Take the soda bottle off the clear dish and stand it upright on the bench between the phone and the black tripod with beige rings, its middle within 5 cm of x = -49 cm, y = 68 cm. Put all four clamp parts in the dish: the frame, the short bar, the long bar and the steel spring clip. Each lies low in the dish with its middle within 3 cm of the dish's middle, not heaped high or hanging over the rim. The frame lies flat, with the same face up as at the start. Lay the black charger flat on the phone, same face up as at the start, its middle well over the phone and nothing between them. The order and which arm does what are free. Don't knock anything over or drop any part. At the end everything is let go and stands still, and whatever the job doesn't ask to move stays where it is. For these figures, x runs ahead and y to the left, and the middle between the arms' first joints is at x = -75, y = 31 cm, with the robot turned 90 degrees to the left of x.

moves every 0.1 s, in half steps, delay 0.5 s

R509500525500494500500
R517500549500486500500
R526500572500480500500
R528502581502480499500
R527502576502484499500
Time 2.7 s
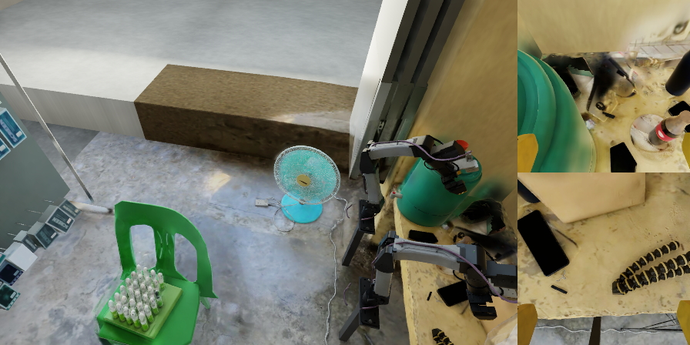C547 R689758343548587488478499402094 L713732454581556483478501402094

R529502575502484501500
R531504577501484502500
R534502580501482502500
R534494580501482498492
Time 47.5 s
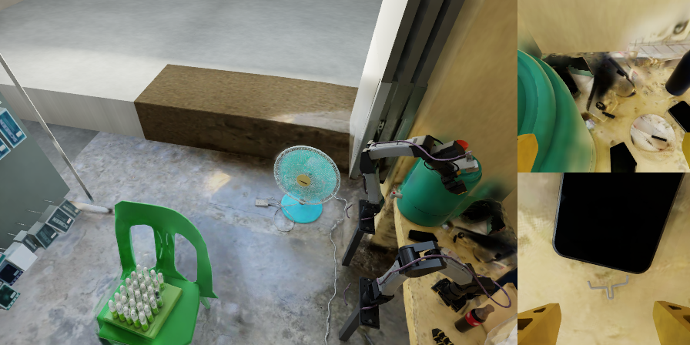C547 R697824368511599509554501416062 L713732454581557483478501402094

hold
hold
hold
R500508500499496498494
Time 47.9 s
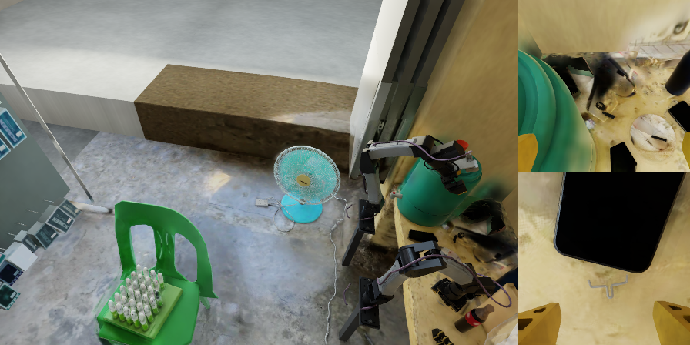C547 R697823368510599508555501417062 L713732454581557483478501402094

R502516501499490498494
R502524501499486498500
R502530501501486498500
R501536502501488498500
R499538502502490499500
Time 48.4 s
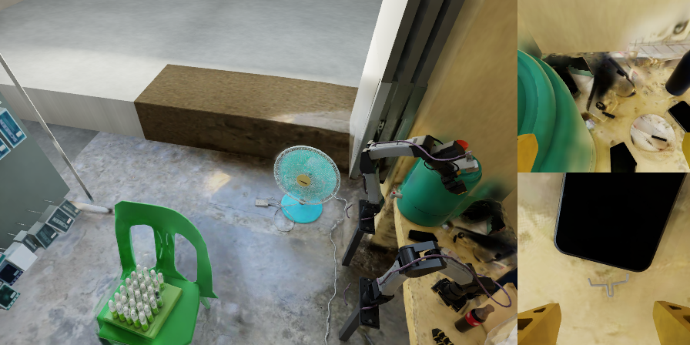C547 R697823368510599508556501417061 L713732454581557483478501402094

R502538506502492499500
R502536506503494497500
R502532506
R500528506
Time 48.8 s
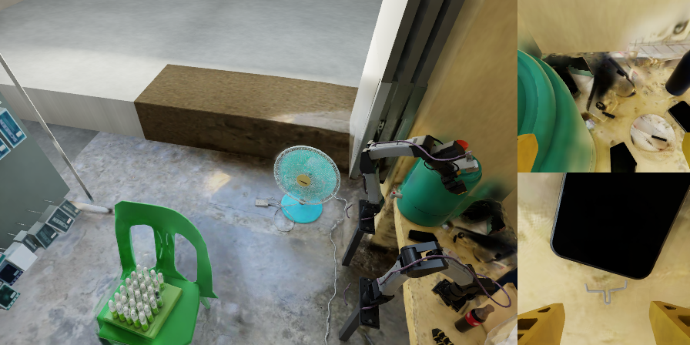C547 R698826368510599508560500420057 L713732454581557483478501402094

R500520506503498497487
R498514507504500499487
R495512505502500499493
R495512505
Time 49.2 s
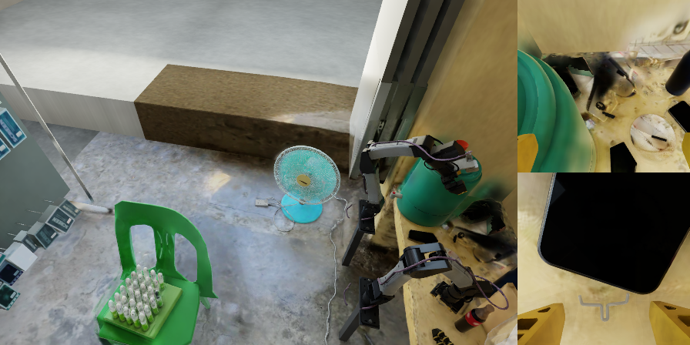C547 R698831368509599508563500422057 L713732454581557483478501402094

R495512505
R495512503
R497512503502500499460
R495512503502500499460
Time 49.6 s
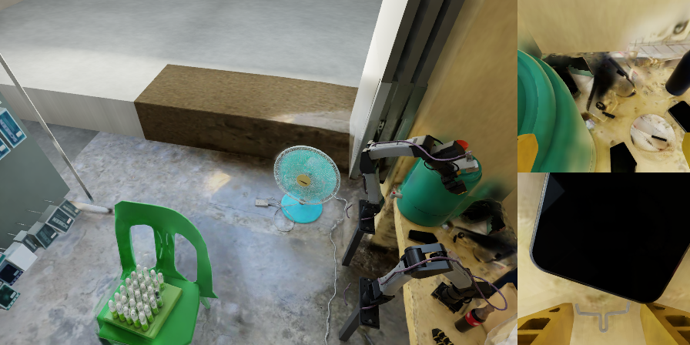C547 R699832368510599509563500423045 L713732454581557483478501402094

R495512503502500499467
R495512505502500499467
R495512505502500499467
R501482504
R506452500501502502490
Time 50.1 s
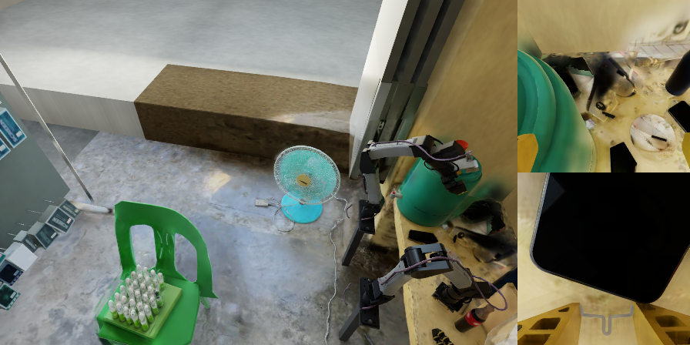C547 R699832368510599509563500423035 L713732454581557483478501402094

R516428500
R523412502501502502490
R509444502
R490480503502502506490
R478506502502502508490
R480508503502502506490
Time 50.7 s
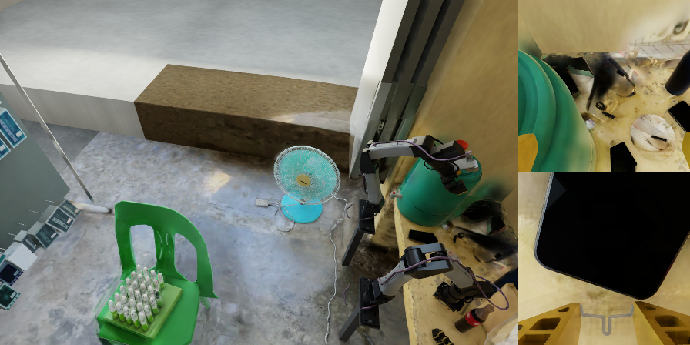C547 R701827368510599509563500423035 L713732454581557483478501402094

R485508504
R485508504
R484508502
R484508502
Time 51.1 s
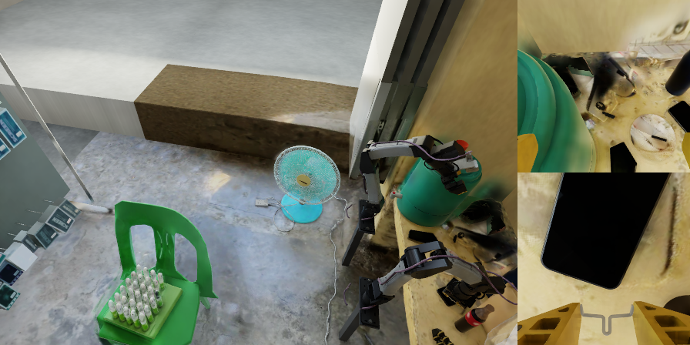C547 R705819367511599509563499423035 L713732454581557483478501402094

R485508504
R485508504
R485508504
R485508504
R485508504
R488504503
R496498501
R501496502
R501494502
R501494502
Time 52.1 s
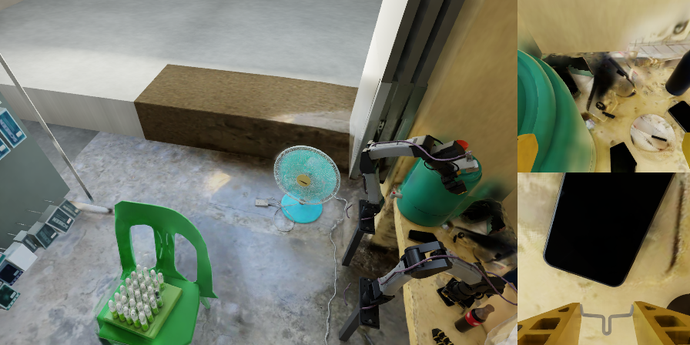C547 R703821367510599509563501423035 L713732454581557483478501402094

R501494502
R501496502
R501494502
R500496500
R501494502
R501494502
R508492523
R518488545
R529484569
R541480582
R542486571
R538490571500506500490
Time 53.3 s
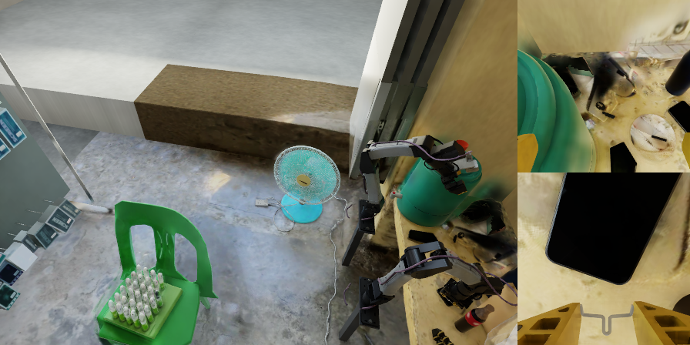C547 R702821368509599509563501422035 L713732454581557483478501402094

R536492571499506502490
R537490575498506501490
R540488580
R538488581500506500490
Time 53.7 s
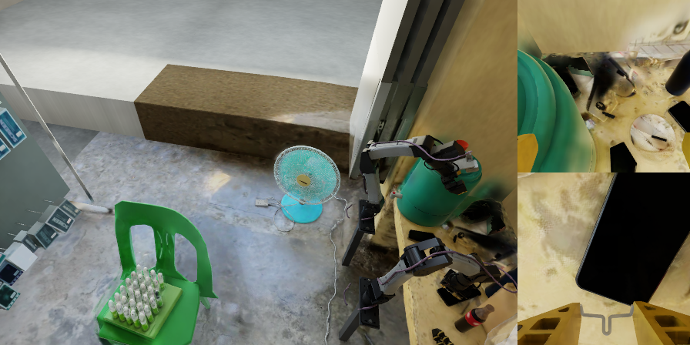C547 R707818380510599510565501424035 L713732454581557483478501402094

R537490577498506501490
R538490579498506501490
R536492579499506502490
R535492577499506502490
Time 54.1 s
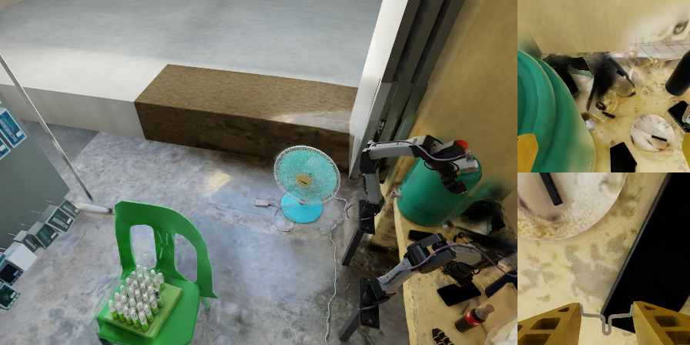C547 R712817392510599510565501424035 L713732454581557483478501402094

R533508570
R528520559
R524530550
R521526538
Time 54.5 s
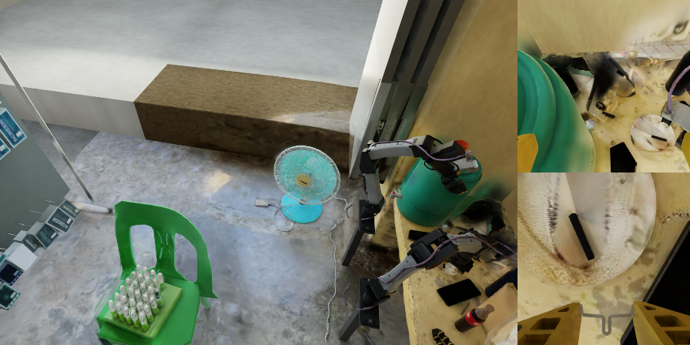C547 R717815403510599510565501424035 L713732454581557483478501402094

R518524528
R516524521
R517524516
R519526518
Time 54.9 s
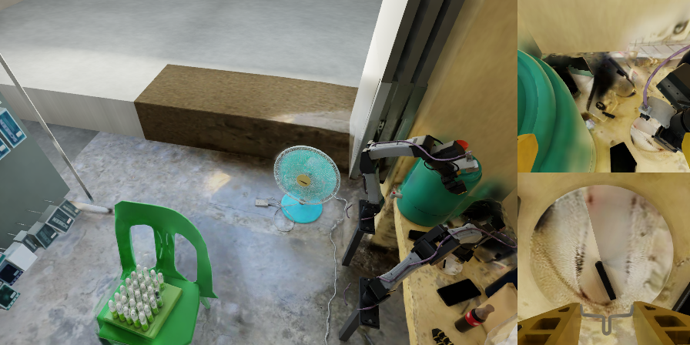C547 R723816415509599510564502423035 L713732454581557483478501402094

R520526520
R522524521500500494490
R522522521500500494490
R520522520
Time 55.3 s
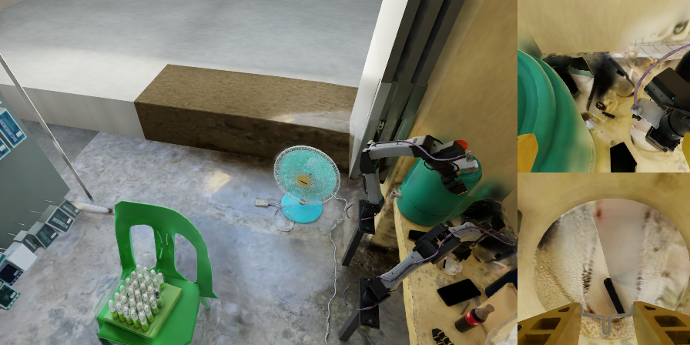C547 R723820417507599509563502423035 L713732454581557483478501402094

R519518518
R517512516
R516510514
R514508515
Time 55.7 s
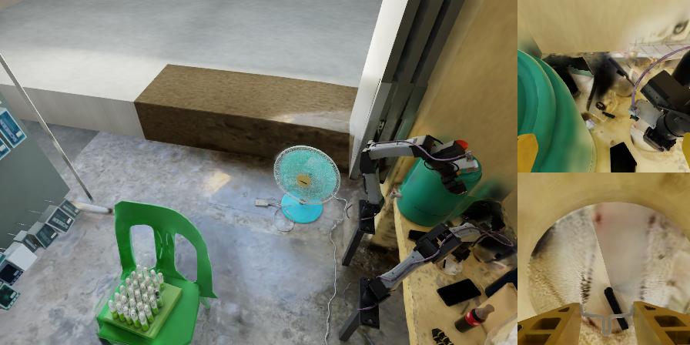C547 R724822418507599508563502422035 L713732454581557483478501402094

R514508515
R514508515
R514508513
R514508513
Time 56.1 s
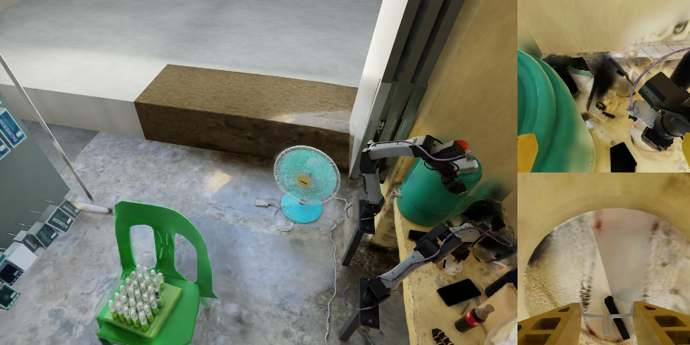C547 R725824418507599508563502422035 L713732454581557483478501402094

R514508513
R514508513
R514508513
R514506513
R511502509
R507498504
R504498501
R502498501
hold
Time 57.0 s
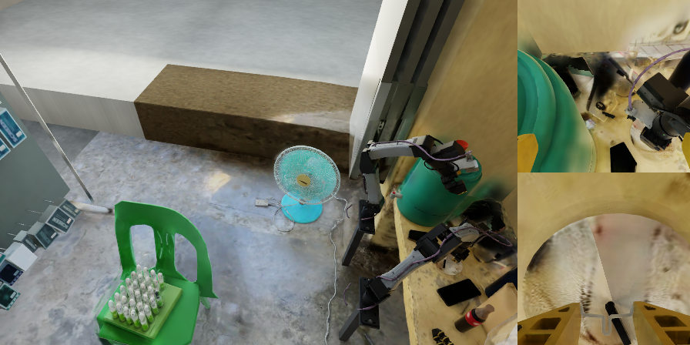C547 R725825419508599508563501422035 L713732454581557483478501402094

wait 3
R503504503
R506508507
R508516506
R508522506
R505522505
R505518503
R502514501
R500512500
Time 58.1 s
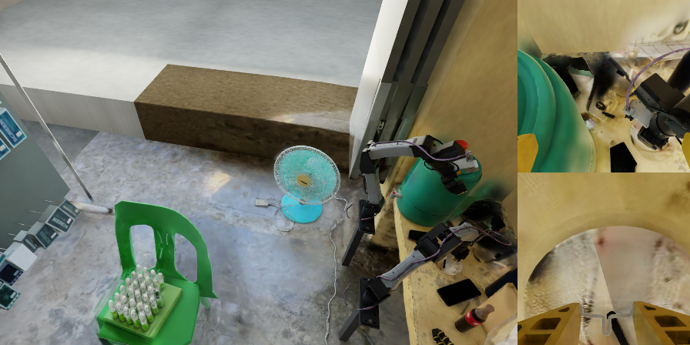C547 R726826421509599508563501422034 L713732454581557483478501402094

R498512499501498502514
R495512497499498502509
R493512498499498502508
R493512498
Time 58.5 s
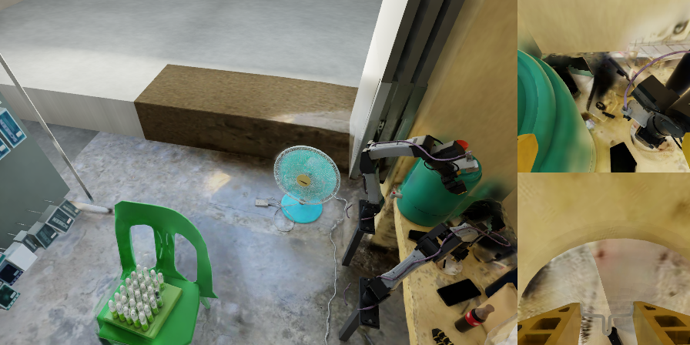C547 R727828421510599509563501422034 L713732454581557483478501402094

R493512496
R493512496
R488486493
R485458490
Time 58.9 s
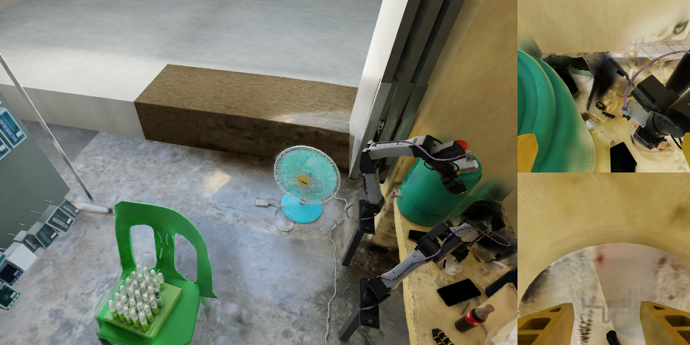C547 R728828421510599509563500422044 L713732454581557483478501402094

R504432507505500495500
R528406526513502486500
R549416545518506476500
R557436557522506475500
R556464562523506477500
R542484547519504485500
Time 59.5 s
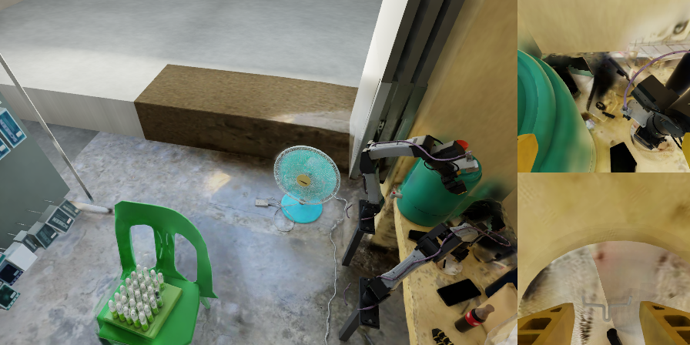C547 R728826421510599509563501422044 L713732454581557483478501402094

R550494549518506483508
R558496553520506480508
R572488566524506473505
R556486553519504478500
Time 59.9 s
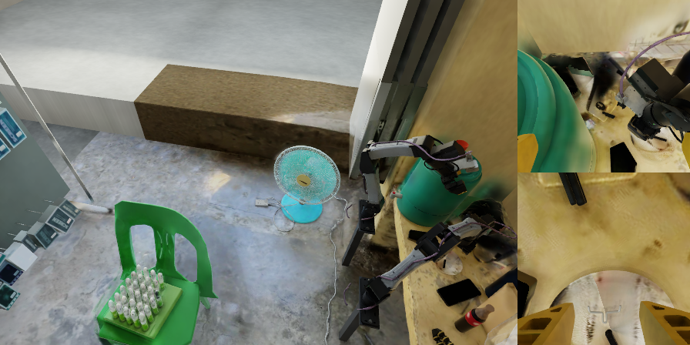C547 R736815428523596516561499421044 L713732454581557483478501402094

R558492555519504478500
R560498552519504478500
R562506554519506478500
R549508545514504484500
